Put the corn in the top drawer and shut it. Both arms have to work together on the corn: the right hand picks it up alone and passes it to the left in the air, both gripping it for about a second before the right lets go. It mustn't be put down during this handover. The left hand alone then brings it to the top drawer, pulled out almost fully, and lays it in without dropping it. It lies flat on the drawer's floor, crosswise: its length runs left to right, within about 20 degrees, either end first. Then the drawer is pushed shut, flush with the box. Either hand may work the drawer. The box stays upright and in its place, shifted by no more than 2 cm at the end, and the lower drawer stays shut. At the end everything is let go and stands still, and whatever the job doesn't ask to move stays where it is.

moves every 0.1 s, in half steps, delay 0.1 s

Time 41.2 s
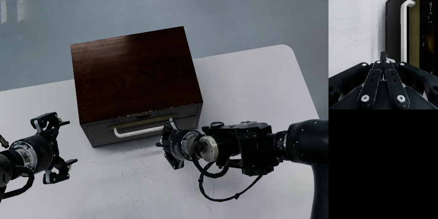C567 R499747330451582528481458589004e576651299 L448709320535580549482455587087e416629234

R589422477502502500540
R591420479502502500540
R567438486500502500540
R542458495502502502534e558482470
R521480498502500500518e532498487
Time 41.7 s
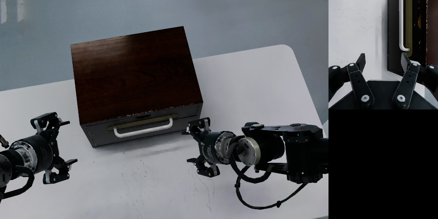C567 R516732325451582528481458589074e593639292 L448709320535580549482455587087e416629234

R511494498500502500507
hold
hold
hold
hold
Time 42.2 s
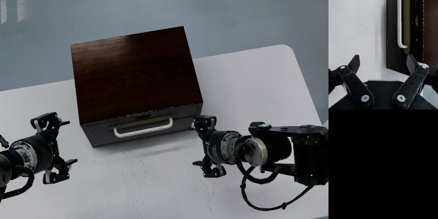C567 R518730325451582529482457589086e597638290 L448709320535580549482455587087e416629234

hold
hold
hold
hold
hold
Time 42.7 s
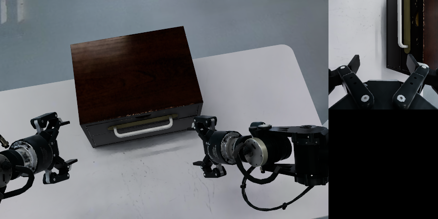C567 R518730324451582529482458589086e597638290 L448709320535580549482455587087e416629234

hold
hold
hold
hold
hold
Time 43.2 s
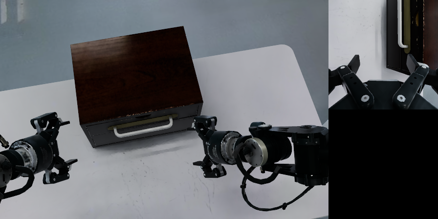C567 R518730324451582529482458589086e597638290 L448709320535580549482455587087e416629234

done
